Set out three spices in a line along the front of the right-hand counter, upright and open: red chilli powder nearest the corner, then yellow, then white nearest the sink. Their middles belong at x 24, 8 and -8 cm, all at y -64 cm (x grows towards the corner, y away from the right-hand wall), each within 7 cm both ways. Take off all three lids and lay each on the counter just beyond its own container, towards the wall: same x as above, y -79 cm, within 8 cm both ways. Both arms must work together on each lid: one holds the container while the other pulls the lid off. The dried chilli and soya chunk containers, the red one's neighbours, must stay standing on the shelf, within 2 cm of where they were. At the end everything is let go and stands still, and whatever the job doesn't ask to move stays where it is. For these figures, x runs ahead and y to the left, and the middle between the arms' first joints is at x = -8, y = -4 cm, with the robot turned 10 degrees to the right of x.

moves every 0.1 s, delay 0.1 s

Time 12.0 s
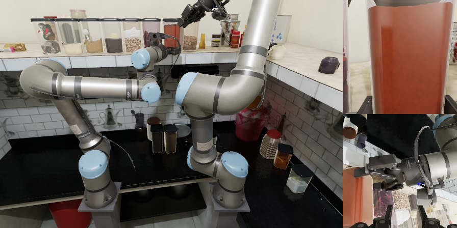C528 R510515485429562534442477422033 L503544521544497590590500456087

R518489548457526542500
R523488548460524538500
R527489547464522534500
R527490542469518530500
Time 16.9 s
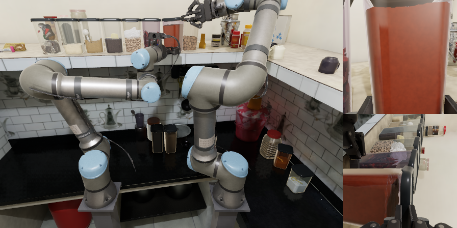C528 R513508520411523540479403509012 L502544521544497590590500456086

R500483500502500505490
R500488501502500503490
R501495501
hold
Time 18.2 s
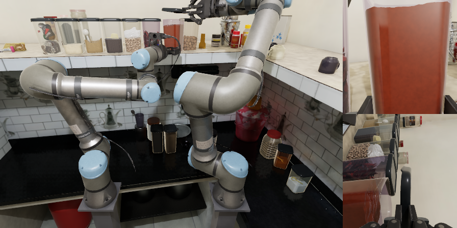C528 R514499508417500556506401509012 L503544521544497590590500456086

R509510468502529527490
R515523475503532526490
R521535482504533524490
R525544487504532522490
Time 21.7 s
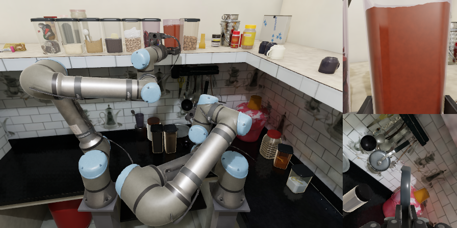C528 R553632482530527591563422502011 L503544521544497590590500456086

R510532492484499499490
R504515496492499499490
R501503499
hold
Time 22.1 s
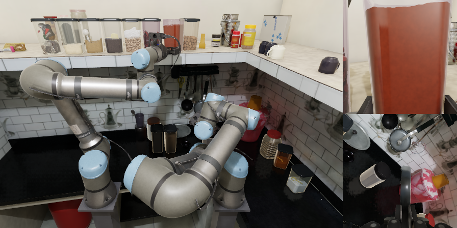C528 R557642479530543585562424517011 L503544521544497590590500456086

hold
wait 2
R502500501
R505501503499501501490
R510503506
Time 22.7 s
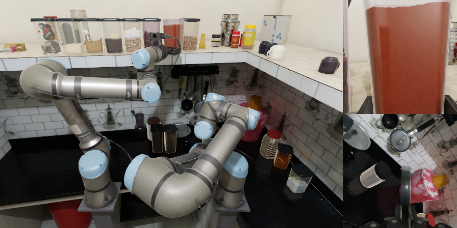C528 R557642479530543585562424517011 L503544521544497590590500456086

R516504509497503501490
R521507512496503501490
R526510515494505501490
R527514519494504502490
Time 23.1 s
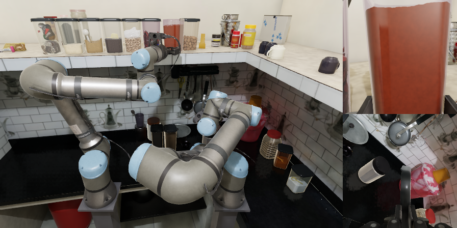C528 R563644482532547582564425518011 L503544521544497590590500456086

R531518522493505501490
R531524525493505500490
R531530527492506500490
R530535527492507499490
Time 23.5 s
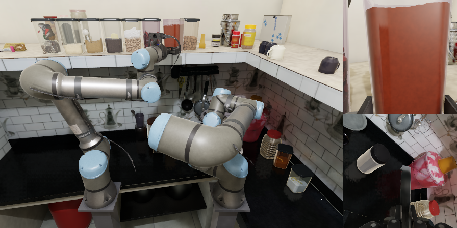C528 R574651491537554576566427520011 L503544521544497590590500456086

R528541528491507499490
R525547527491506498490
R523553525492506498490
R519557522492506497490
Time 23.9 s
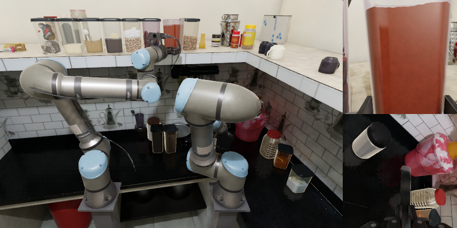C528 R586669502545562565566428523011 L503544521544497590590500456086

R515560518492506496490
R511562514492506495490
R508564509492506494490
R504563504493505494490
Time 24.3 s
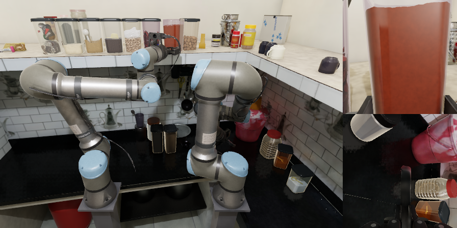C528 R590689507552565556564427525011 L503544521544497590590500456086

R502562499493504494490
R500558495494504494490
R500555491495504493490
R499549488496503494490
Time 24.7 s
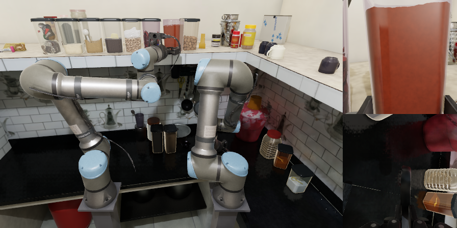C528 R591711507561564547559424527011 L503544521544497590590500456086

R499543486496502494490
R498536486496502495490
R498529488497502496490
R498521490498501497490
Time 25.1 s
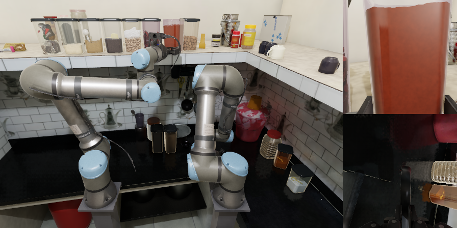C528 R591726502567562542554421529011 L503544521544497590590500456086

R499512494
R499505497
R500502498
hold
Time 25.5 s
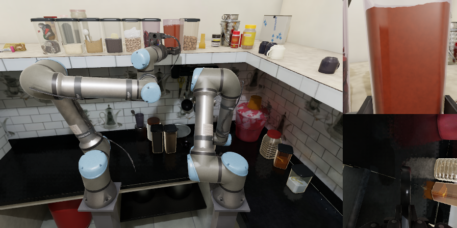C528 R591730501568561541553421530011 L503544521544497590590500456086

hold
hold
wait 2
R504504504
R516515517501500501490
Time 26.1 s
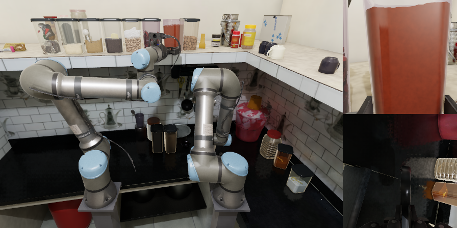C528 R591731500568561541553421530011 L503544521544497590590500456086

R534529534503499501490
R555539546504498500490
R574542549505497497490
R589539545505496494490
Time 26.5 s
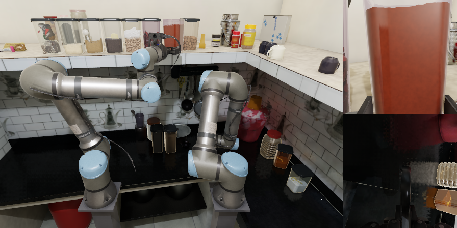C528 R605741513567560544553420528011 L503544521544497590590500456086

R595534534505496490490
R591526522503496488490
R576519510502497488490
R550510504501498492490
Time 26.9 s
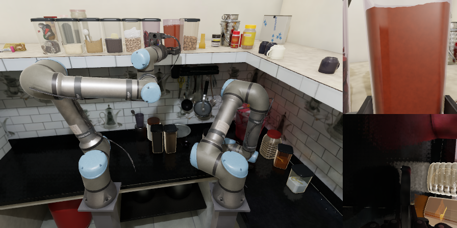C528 R638753524571548551541413526011 L503544521544497590590500456086

R523504501501499496490
R506501501
hold
hold
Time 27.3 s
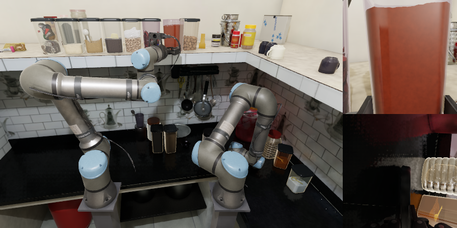C528 R647755525573544552536410525011 L503544521544497590590500456086

hold
hold
R500499500500500500540 L500500500500500500514
R500500500500500500540
R497494499500500500540 L499497497
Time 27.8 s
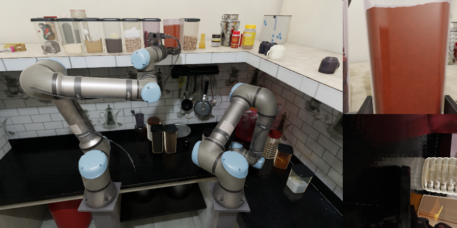C528 R647755525573544552536410525017 L503544521544497590590500456086

R495489497500500500530 L497493494
R493485496500500500517 L496490492
R496489497 L497493494
R498494499 L499497497
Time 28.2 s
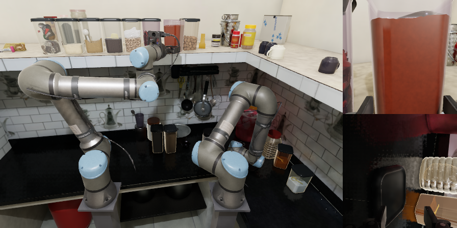C528 R646752524573544552536410526053 L502542519544497590590500456088

hold
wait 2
R501500500
R504501500
R508502501501499501500
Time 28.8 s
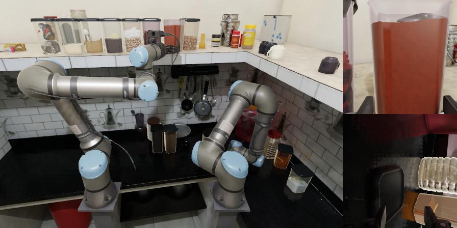C528 R646751524573544552536410525053 L501541519544497590590500456088

R513503501501498502500
R518505500502496503500
R522505498503496503500
R526504497504495503500
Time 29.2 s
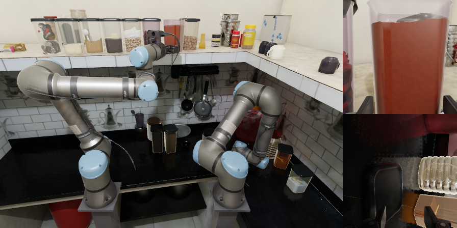C528 R651752524570545555538411525053 L502541519544497590590500456088

R527503495505495503500
R530502493505494503500
R531500490506494502500
R532498486507493501500
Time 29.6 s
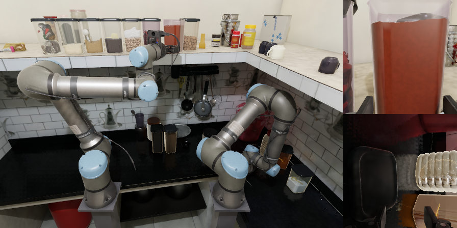C528 R661752522564544563539411522053 L502541519544497590590500456088

R532495482508493500500
R531493478508492500500
R530490475508493499500
R528488470509493498500
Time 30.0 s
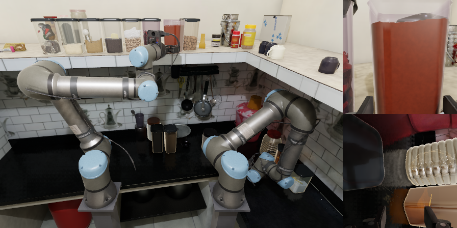C528 R673750515558537573538409516053 L502541519544497590590500456088

R525485466509493496500
R522483462509492495500
R518481460509493494500
R514480458509493494500
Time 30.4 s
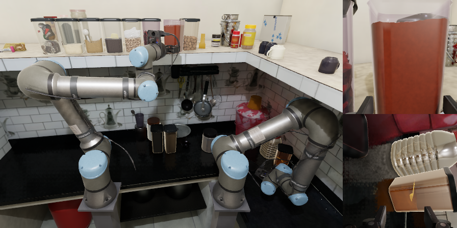C528 R682744503552525582532406509053 L502541519544497590590500456088

R510480457509494493500
R506480456508494493500
R503481456508495492500
R499482457507495492500
